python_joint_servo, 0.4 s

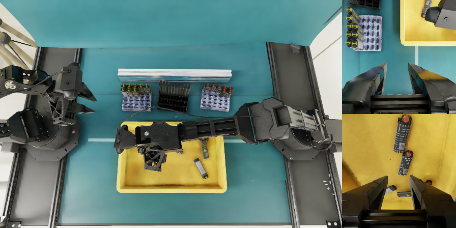R joints 6 48 -43 4 100 15, -67 39 80, -3 -25 -97, 99 -16 1, 31. L joints 27 -50 50 -18 61 30, 48 253 212, -2 -56 -83, -100 -1 3, 31. Camera -158 24 806, 29 -1 -96, 0 -100 1
right.servo_j([0.108, 0.837, -0.757, 0.079, 1.741, 0.269])
right.gripper.move(0.031)
left.servo_j([0.471, -0.873, 0.865, -0.308, 1.071, 0.532])
left.gripper.move(0.031)

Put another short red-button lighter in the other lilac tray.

right.servo_j([0.084, 0.886, -0.791, 0.102, 1.669, 0.413])
right.gripper.move(0.032)
left.servo_j([0.313, -0.802, 0.779, -0.123, 1.188, 0.314])
left.gripper.move(0.032)
